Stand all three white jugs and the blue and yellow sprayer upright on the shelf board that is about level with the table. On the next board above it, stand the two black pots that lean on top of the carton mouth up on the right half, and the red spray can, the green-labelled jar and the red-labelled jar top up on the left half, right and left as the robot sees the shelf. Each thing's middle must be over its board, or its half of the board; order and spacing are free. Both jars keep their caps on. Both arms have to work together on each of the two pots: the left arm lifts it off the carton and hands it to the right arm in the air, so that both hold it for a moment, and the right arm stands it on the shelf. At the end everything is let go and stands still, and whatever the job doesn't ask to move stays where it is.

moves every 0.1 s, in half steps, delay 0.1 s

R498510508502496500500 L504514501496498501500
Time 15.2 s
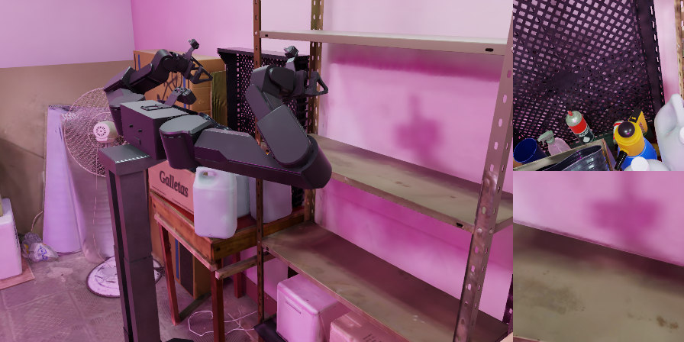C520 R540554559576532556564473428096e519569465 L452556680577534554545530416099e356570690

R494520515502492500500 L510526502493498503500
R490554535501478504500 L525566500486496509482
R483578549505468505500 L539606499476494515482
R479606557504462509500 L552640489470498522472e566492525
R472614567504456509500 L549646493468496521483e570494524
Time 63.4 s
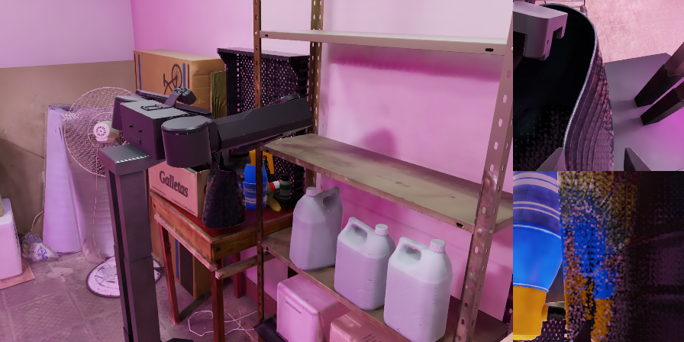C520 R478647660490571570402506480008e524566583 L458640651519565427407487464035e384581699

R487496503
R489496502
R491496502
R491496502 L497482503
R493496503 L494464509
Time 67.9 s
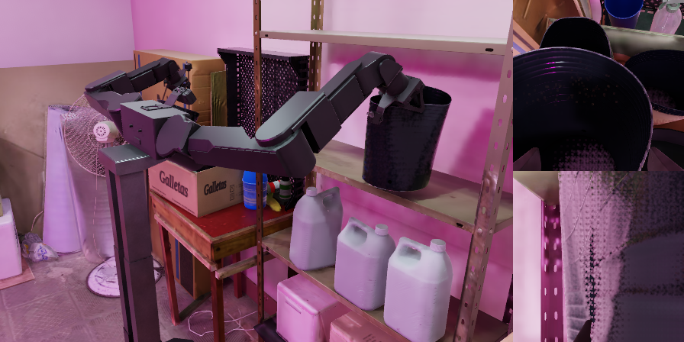C520 R603557514574562527468496595008e509558460 L417591751528582551576514436057e341571682

R589522418497534505493
R588520420497532505493e536484541
R569524432499526504493e532496532
R552528444501522504493
R523524462499514504493
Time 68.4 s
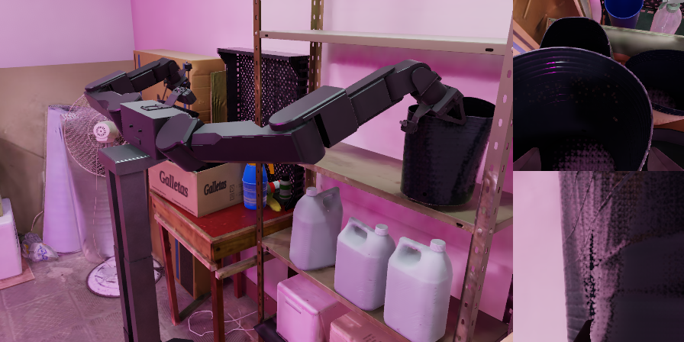C520 R622562500577563510489497599008e516553467 L417591751528582551576514436057e341571682

R511520480499508504493
R502518490499502504529
R500514492499502504529
R500512490499504504524
R501512488499504504507
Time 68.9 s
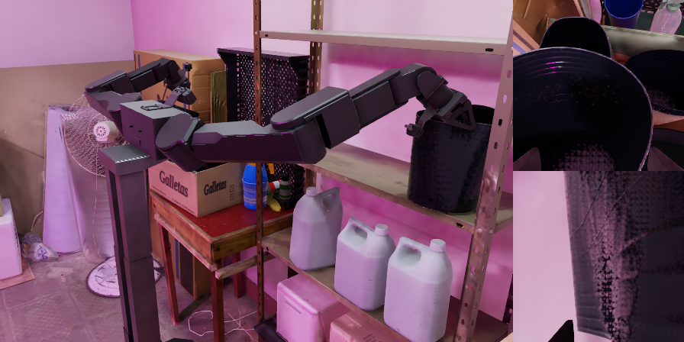C520 R624563498577563508492497600030e516553468 L417591751528582551576514436057e341571682

R500512490
R500512490
R500510492
R500508492
R501504494
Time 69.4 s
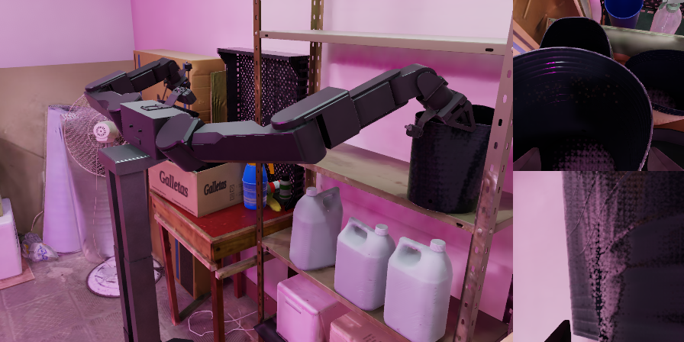C520 R624564498577564507493497600032e516553468 L417591751528582551576514436057e341571682

R501504496
R501502494
R501502496
hold
hold
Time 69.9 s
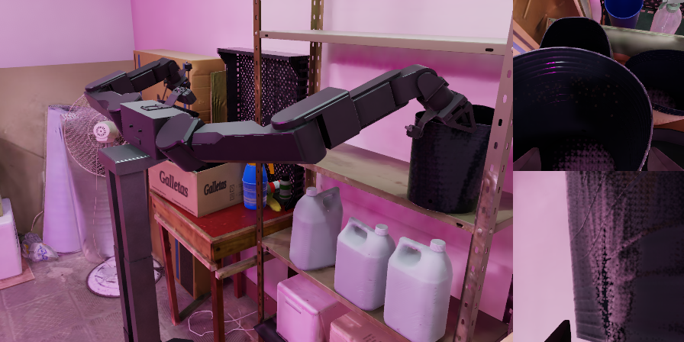C520 R624564497576564507493497600032e516553468 L417591751528582551576514436057e342570682

hold
R486486499 L512512503495496505500
R472474498 L521526507492494508500
R449448497 L549554511484492517496
R432424501501496494500 L560572516479486522500
R418426508505490487500 L560576516479488522494
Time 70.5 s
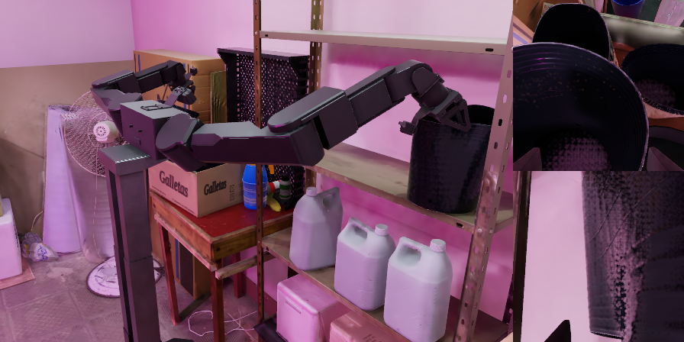C520 R618561495574567504496498600032e514555465 L422598753518587546579515441055e348568686

R409438512508486483500 L549570511482490516500
R403462511510482482500 L510564509490492510500
R405474513511478478500 L489564502495496505500
R425482514506482481500 L482548496
R444482510506488485500 L483536494
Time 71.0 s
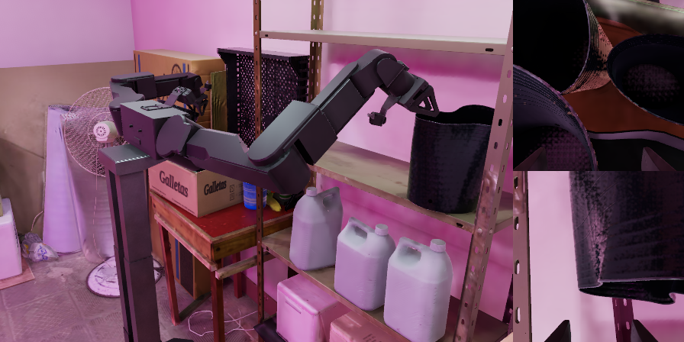C520 R599554495579559516485493599032e505566454 L431613755506592538580519443051e363566693

R471480512502492490500 L489518493498500498460
R483476511502496492500 L494510490498500498460
R491482502501498494500 L496504491498500498464
R491482502501498494500 L495504493496502499485e495492497
R491482502501498494500 L495504493496502499493
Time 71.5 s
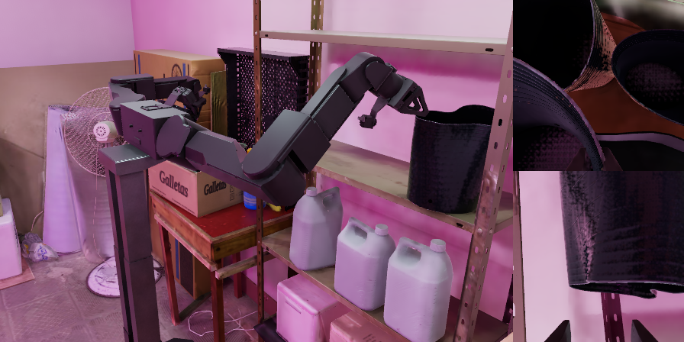C520 R594554496580557519482492598032e502570451 L429617755506592539581518444008e363566693

R491482502501498494500 L494504492498500500493
R494488501 L495502493498500500493
R496494499 L492482490498500498493
L487464487
L480434481503500495493
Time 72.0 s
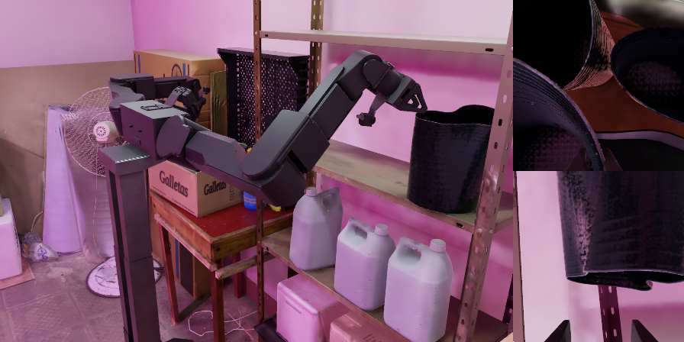C520 R593552496581555520481492598032e502571451 L429616754506593537581518444008e362565692

L475410484507500489493
L485418486507502487493
L496434491507502489493
L500464490504504493493
L501474494504502493493
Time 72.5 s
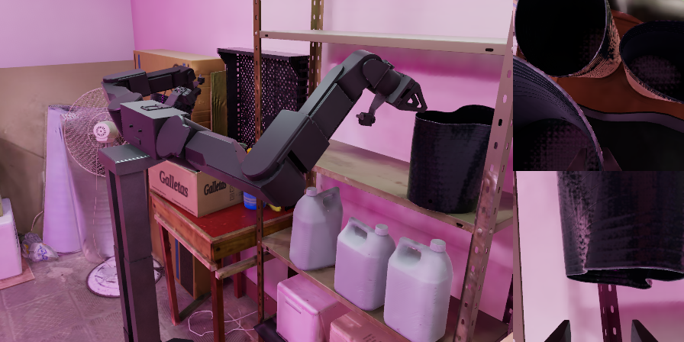C520 R593552496581555520481492598032e502571451 L424604752507592538582517445008e356565690

L499480496503500495493
L500480498503502495493
L501480496503502495493
L501480496501500494493
L500484498
L500492498
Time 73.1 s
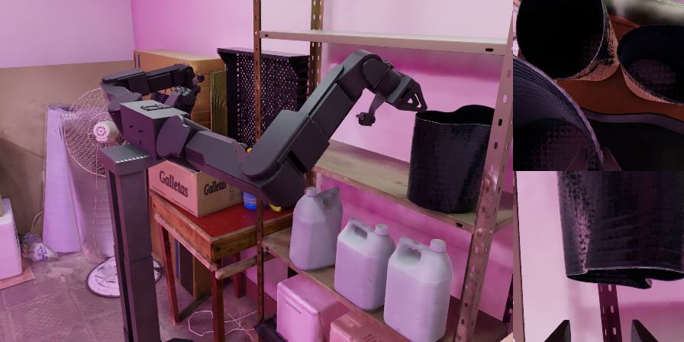C520 R593552496581555520481492598032e502571451 L425602751509591539581516444008e355565689

hold
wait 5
R494502509500498500500 L507496487503504497493
R488504516500494500500 L512492476505508495493
R467512544500484500500 L528480441509520490493
R452516565500476502500 L541472411511530486493
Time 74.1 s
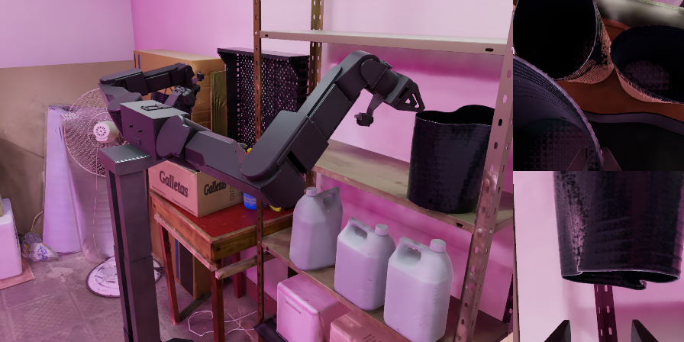C520 R592552498581554522478493597032e501572451 L426600748513590541580515442008e353565688

R431524595498466502500 L555462383517538481493
R422524609498460502500 L563460371517542479493
R414528616498458502500 L563466361515546481493
R414528614498460502500 L561470360514546485493
R415536612496460501500 L555486361509546488493
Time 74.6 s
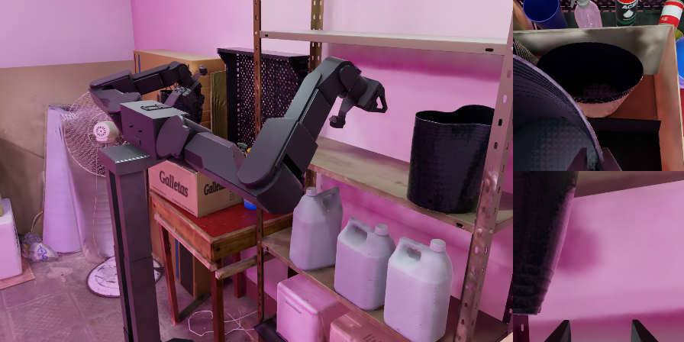C520 R575557521570556545451492587032e500574450 L439591720541581543560512421007e345568684

R417544612493460503500 L553492358507550489493
R415554610490462506500 L547500359504550493493
R417564610488464508500 L546500361502550492493
R415570612486464507500 L551500360503552495493
R414576605486466507500 L551500358503554495493
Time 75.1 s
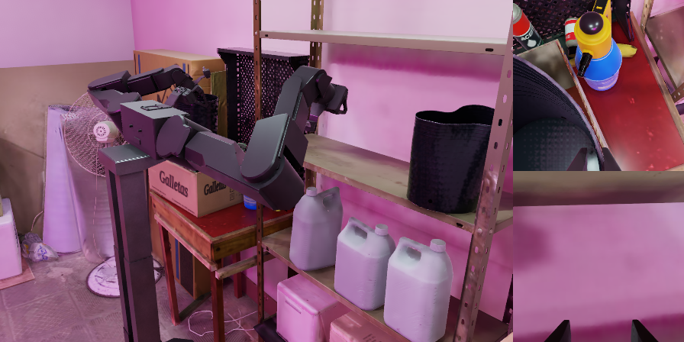C520 R555564546553556564427493568032e502571452 L450590687562575524526509404007e345568684

R413582601484466507500 L556498353504556493493
R412586599484466509500 L551502358503552495493
R412588599483468511500 L543512364503552497493
R412588597482468508500 L536522369503552497493
R410586596482466508500 L508556403500546500494
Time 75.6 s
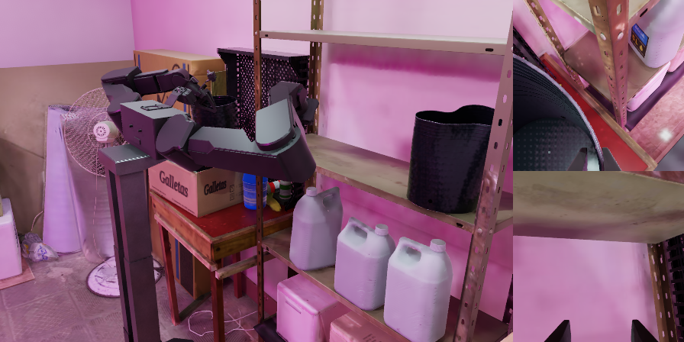C520 R535579571534561571412495547032e511558461 L462589654573568496483512402007e356563689

R411588592484468509500e572442607 L486586427499546504494
R411584592484470509500e576446626 L461620466496538507494
R406578595484470509500 L442642487493536511494
R406564597485470505507 L433650497491534514494
R404562597485472505507 L439646505491532512494
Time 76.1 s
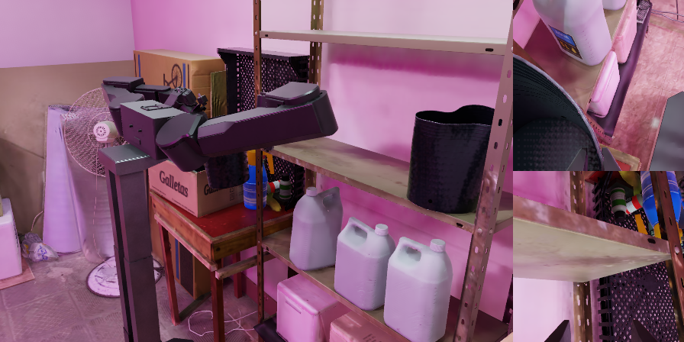C520 R515595595515568572403495525033e525544489 L455610638566567467442517420007e356567690

R406556597485474505510 L449634509493526511494
R405552599485476505508 L449628509493524511494
R414546605489480504509e501478685 L460600505493518511494
R420542609489482504507e486484677 L468580507495510513494
R431540597487484501508 L483550504496506507494
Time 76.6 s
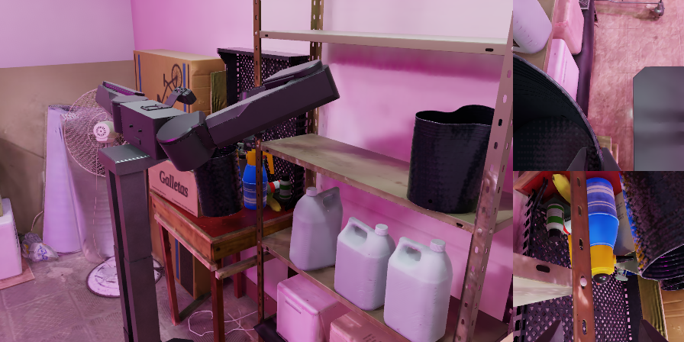C520 R492605619500574567400496504041e531536530 L444635637554568450423515438007e354572690

R439540589491488504507 L487536503496502507494
R455532570493492505507 L491524502
R465526556495494505506 L493520503497500505494
R482516535497498503505 L494518501497500505494
R491514522e489502528 L495518503497498505494
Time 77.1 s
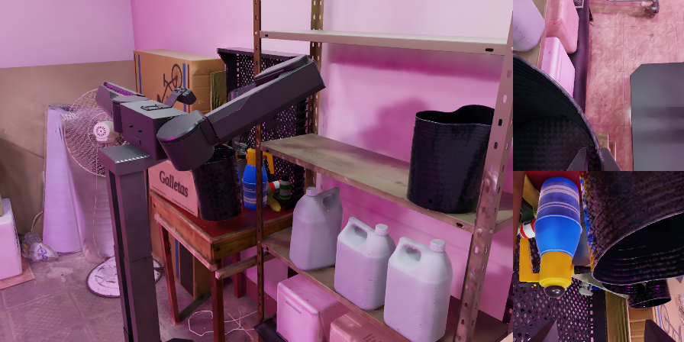C520 R479611634493578562400496493046e526535555 L443639638552568449422515440007e355573690

R497512512e492498517 L493518503497498505494
R502512509 L493518503498498508494
R505508507 L498512502
R505508507 L500506498
R503508505 L498504498
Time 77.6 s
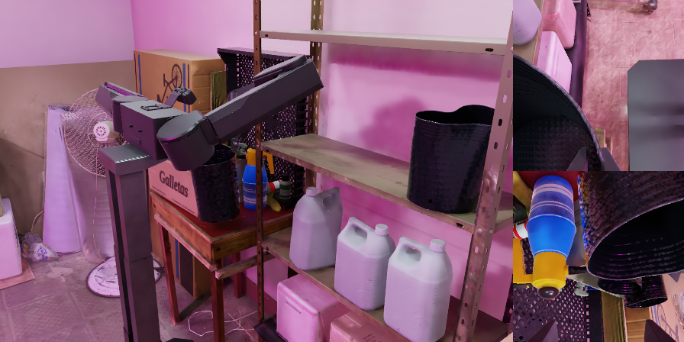C520 R478612636491578562400495492046e526536558 L442641638551569449422513439007e355573690

R503508505
R501506504
R502504502
hold
hold
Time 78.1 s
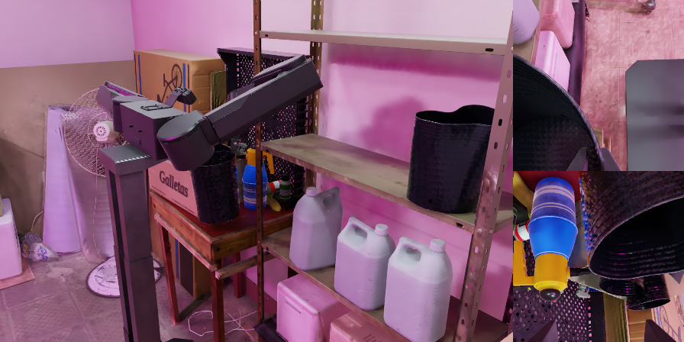C520 R478612637491578562400495493046e525536560 L442641638551569449422512439007e355573690

hold
R499510514500502498500
R498518528505504497500
R493538558509506496500
R493558576512510494500
R491570592514510493500
R489568594514510493500
